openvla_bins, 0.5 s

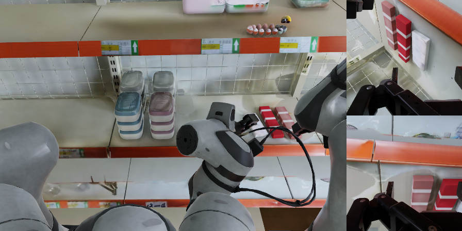R 453 62 874, 0 43 90, -100 6 -3, 88. L 236 46 860, 61 -2 80, -63 60 49, 78. Camera 706, -2 -75 -67

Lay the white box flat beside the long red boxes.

128 128 128 128 128 128 254 129 128 128 128 128 127 254
